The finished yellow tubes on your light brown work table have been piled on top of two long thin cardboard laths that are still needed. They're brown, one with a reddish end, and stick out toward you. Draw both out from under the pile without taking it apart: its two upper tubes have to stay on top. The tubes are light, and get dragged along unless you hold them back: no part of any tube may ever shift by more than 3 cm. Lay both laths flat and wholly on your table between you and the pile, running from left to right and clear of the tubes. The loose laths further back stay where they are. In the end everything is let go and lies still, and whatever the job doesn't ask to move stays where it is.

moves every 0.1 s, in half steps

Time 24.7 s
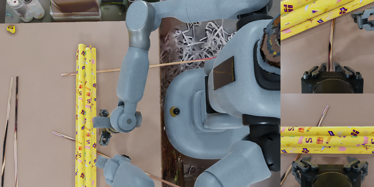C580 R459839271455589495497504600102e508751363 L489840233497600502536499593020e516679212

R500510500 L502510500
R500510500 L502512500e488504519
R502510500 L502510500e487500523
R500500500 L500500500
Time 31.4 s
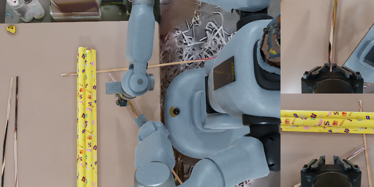C580 R480824302469595496493502600021e508733394 L516835260499600502583500556006e513673226

R534502536501496492500e504462531 L451502538500516500500
R536500549503496492500 L438502547500516502500
R526502531 L456502531500510502500e490510515
R529502528500496496500 L458502531500510500500e492512513
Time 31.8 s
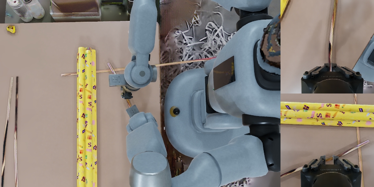C580 R486825309473596497492501600021e509728400 L507835267500600501588500548006e510674232

R538502537501496494500e514480532 L451502540502514500500
R542502548503496492500e517476538 L435500550502516502500
R527498530503498494500 L458500529500510500500
R527500530501498494500 L456500531500510502500
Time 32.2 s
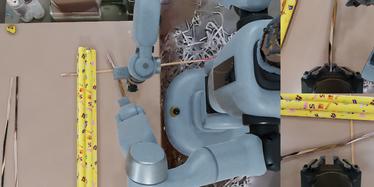C580 R492825316477597497490500600021e512725406 L497835274500600502592499539006e508676237

R534502538501496492500 L451502538500512500500
R542504548501496490500 L439500551502514500500
R529500528 L456500531500508502500
R529502528501498494500 L456500531500508502500
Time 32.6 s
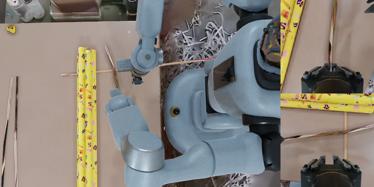C580 R498825324482598498489500599021e516724413 L488835281500600502595499531006e507678243

R536504537501498492500 L451502540500512500500
R542506548501498492500 L435500550502514502500e488526529
R529502528 L456500531502508502500e493522511
R527510526501498494500e512488518 L458502531500506500500
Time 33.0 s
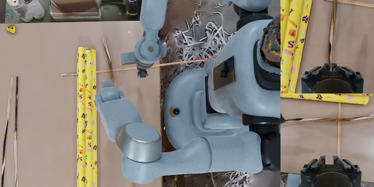C580 R504827331486599498488500599021e521723419 L479835288500600502597499524006e505682249

R530518534501496490500e518490520 L453502540500512500500
R533520544503498490500 L441500549502514502500
R525514529503498494500 L458498533500508502500
R520518517501498494500 L464500528500506502500e493524509
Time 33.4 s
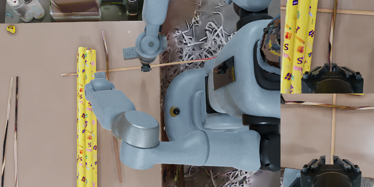C580 R508830338491600500486499599021e524722423 L470835296500600501599500515006e504685255

R514524514499498494500 L469502524500506500500e492528503
R512524518501500494500 L470502527502504500500
R510520515 L473500523502504500500
R507516509500500496500 L481500520
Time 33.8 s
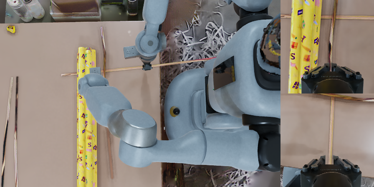C580 R510834340494600500486499599021e526723424 L465835300500600502599499512006e503690256

R507514509 L484500514500502500500
R505512507 L488500513
R507510505 L491500511500502500500
R505510505500500496500 L491502511
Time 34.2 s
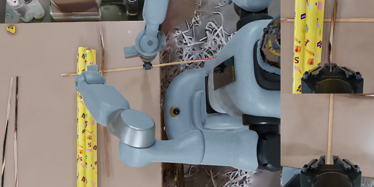C580 R511836342495600500486499599021e526724424 L462835302500600501599500510006e502692256

R505508507 L491502511502502500500
R503508506 L493502511
R506506503 L495500507
R504504502 L498500504
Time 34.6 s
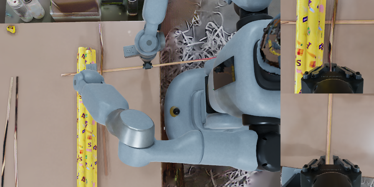C580 R511837342496600500486499599021e526724424 L461835303500600502600500510006e502694256

hold
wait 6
R502502498 L498502502500502500500
R502506496 L492506501
R500506496 L490506501
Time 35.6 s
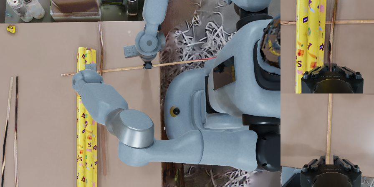C580 R512838343497600500486499599021e527724424 L460835303500600502600500509006e502695256

R500506496 L488506501
R498504498500502500500 L492504501
R500506498 L496506501
R500510498 L498508500
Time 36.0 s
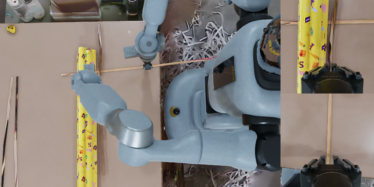C580 R512839342497600500487499599021e526725424 L459837303500600502600500509006e501697256

R500508498 L500508500
R500508498 L500508500
R500510498 L498510500
R502508498 L498508500
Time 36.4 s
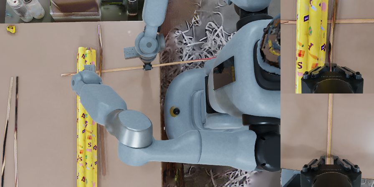C580 R512841342497600500487499599021e526726423 L459839303501600502600499509006e501698256

R500508500 L498506502
R498508498e504516500 L498508502
R500500500 L500500500
L500500500
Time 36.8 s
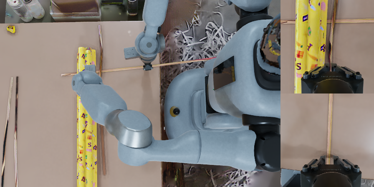C580 R512841342497600500486499599020e527728424 L459840303501600502600499509006e501699257

R500498500
hold
R500502500500498500486 L494500499
R500504500500498500486 L492500499
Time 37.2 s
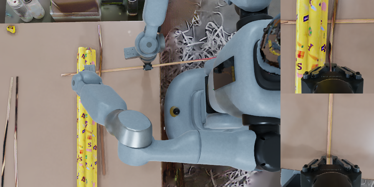C580 R512841342497600500486499599011e527728424 L458840303500600502600500509006e501699257

R500504500500500500491 L494500499
hold
hold
hold
R502502500500500500505
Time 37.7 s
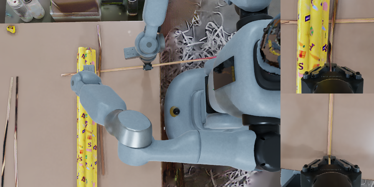C580 R512841342497600500486499599006e527728424 L458840303500600502600500509006e501700257

R512498499 L498500500
R522494499 L496502500
R550494500 L496502500
R570496501
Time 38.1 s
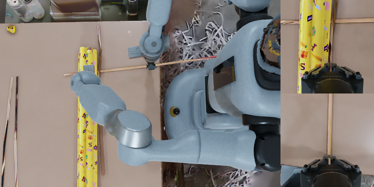C580 R517841343496600500487499599006e528728425 L458840303500600502600499509006e501700257

R567500498
R567498498
R571498499
R567498498
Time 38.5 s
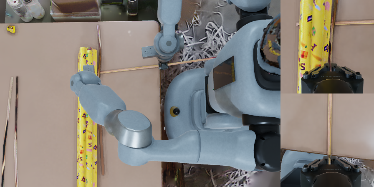C580 R529841343496600500487499599006e531730427 L458840303500600502600499509006e501700257

R567498498
R572498501
R567498498
R569498498
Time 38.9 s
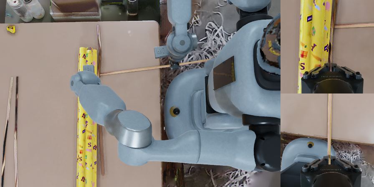C580 R540841343496600500486499599006e533732428 L458840303500600502600500509006e501700257

R570498501
R569496498
R565496498
R564498500
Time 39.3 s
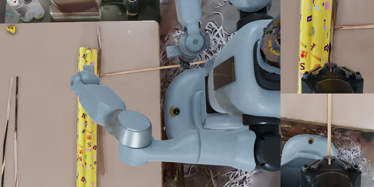C580 R551841344495600500487499599006e535735429 L457840303500600502600500509006e501700257

R551496498500490496500 L510490485
R523496497500482496500 L518480468
R500494496500472500500 L527474449
R497494496500464502500 L533476442
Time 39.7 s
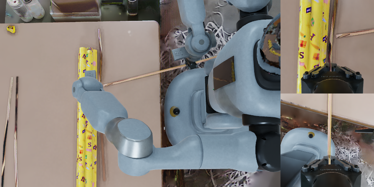C580 R557841344497600501474499597006e534736427 L459837297499600502600500509006e501696251

R497494496500478500500 L527488463
R497494494500478500500 L525494463
R493494491498468500500e468476480 L527494447500504498500
R495496493498478500500e472478482 L516494454
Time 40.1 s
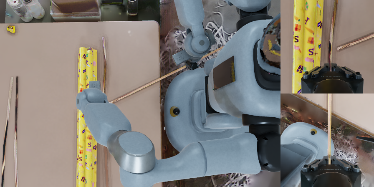C580 R556840343498600499454500589006e529733425 L464835286500600502600500508006e503690242

R485496494500478502500 L517500458
R483496490500468502500 L523502446e509476473
R483496492500478502500 L516502454e508478485
R479496487502478500500 L518502456498502500500
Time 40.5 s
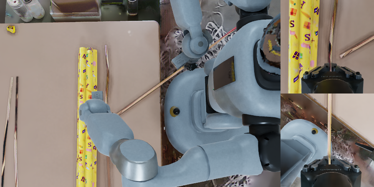C580 R554839342497600499441499580006e526730422 L467835278500600502600499508006e504687238

R472496480502468500500 L519504444
R474496483500480502500 L516502454
R466498482500480502500 L517510460500502498500
R457498472498468500500e452454452 L520518450
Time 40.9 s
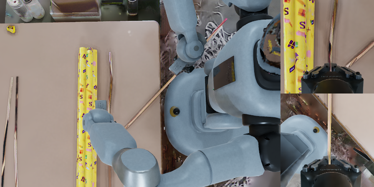C580 R549839338499600498425500566006e519727416 L470837268500600502600500505006e506686232

R436496464498464502500e439438436 L521524448
R428498467501464504500 L517524476
R448500477501478504500 L511516493e497502510
R449500473500482504500e468458450 L507508495500500500524e499496512
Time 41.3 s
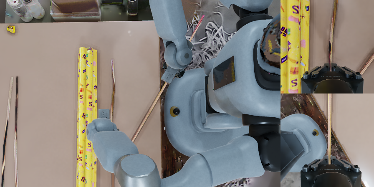C580 R538839332499600498413500548006e511718405 L472841262500600502600499506009e506687229

R444498465500476500500e462446437 L502500498500502500524
R432498467501476504500 L502498500500500500517
R432500467501478504500 L502494498498500500505
R436502462500478502500e469428411 L500492500
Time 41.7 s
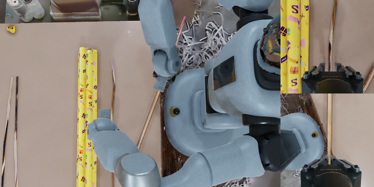C580 R529839326500600497406501535006e505710395 L473841262500600502600500505029e506686230

R430500465501478504500e475428410 L500492502
R429500469501480504500 L503476494500500498505
R430502465502482502500 L503456488502498498505
R434502466502484502500e491458426 L500452484
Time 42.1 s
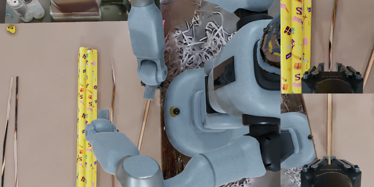C580 R515839318500600497402500519006e501698378 L472835261501600502600499506033e508681228

R432500463500482502500e495462427 L507450473502496500540
R430502463500482502500 L511446463502494500540
R430502463501484504500 L511446459504492500540
R436502462502486502500 L515450458506492501537e538450470
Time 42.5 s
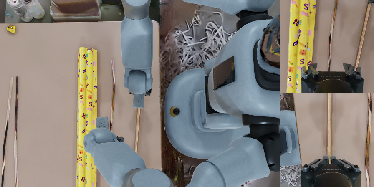C580 R503840310500600498400500506006e500694367 L474824254500600505599500510081e515673221

R437502458500484502500e501490442 L516454450506490501526e540452469
R434502460500486502500e499500456 L517456446504488500514
R447500469500490502500 L519458448504488499500
R463500473498494502500 L517458448506488499500
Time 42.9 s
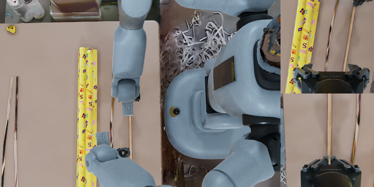C580 R492840304500600498400499496006e500695360 L477815243499600508598500519101e523665213

R475500477500494500500 L514458449506488501500
R486500484500496500524 L510476471504494500500
R495500491500500502524 L505494495
R502500496500500500519 L504500500
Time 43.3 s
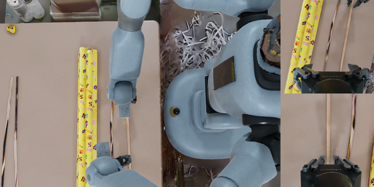C580 R489840302499600497400499495026e499697360 L478811238498599510597500522101e529662208

R506500497500498498506 L504500500
R504500497
hold
hold
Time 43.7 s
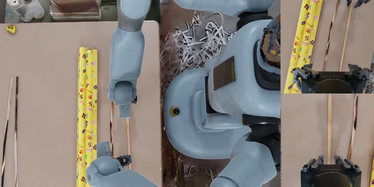C580 R489840301500600497400500494029e499697360 L478811238498599511598499522101e529662208

hold
R500496500
R500492500
R501472504500500500506
R505454511500500500506
R504442515500500500540 Le496494514
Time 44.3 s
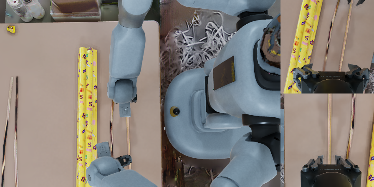C580 R489836302500600497400499494034e500693361 L478811238498599511598499522101e529662208

R504444515500500500540e515440506 Le496492514
R504452513500500500540e516446502
R503474510502498500540
R505480509502498500528
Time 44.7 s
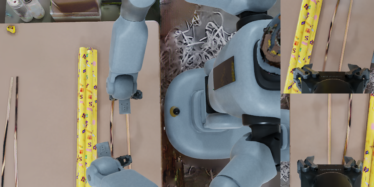C580 R490826304499600497400499494092e503682362 L478811238498599511598499522101e529661210

R505480509500500500516
R503476508
R503480506e511470491
R505484505e512470485
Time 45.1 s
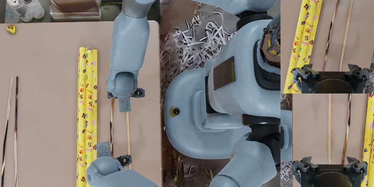C580 R490822305499600497400499495101e504678362 L478811238498599511598499522101e528661210

R501488506
R503490506
R503488504
R505488505
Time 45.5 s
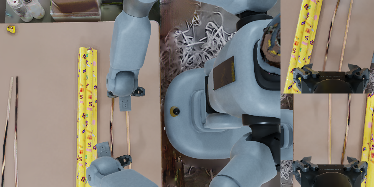C580 R490820306499600497400499494101e506676361 L478811238498599511598499522101e528661210

R503490504
R504496502e505488493 Le497496510
Re503492490 Le497496510
hold
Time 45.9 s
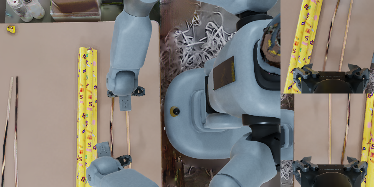C580 R490819306499600497400499494101e506674361 L478811238498599511598499522101e528660211

hold
hold
hold
hold
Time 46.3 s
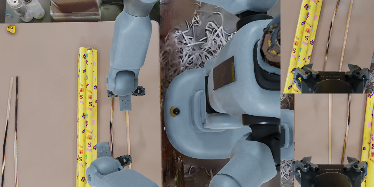C580 R490819306499600497400499494101e506674361 L478811238498599511598499522101e528660211

hold
hold
hold
hold
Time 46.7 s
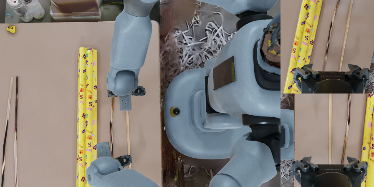C580 R490819306499600497400499494101e506674361 L478811238498599511598499522101e528660211

hold
hold
hold
hold
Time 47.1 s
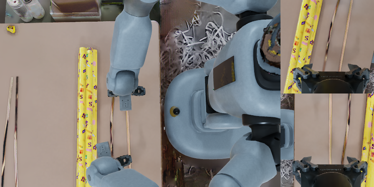C580 R490819306499600497400499494101e506674361 L478811238498599511598499522101e528660211

done
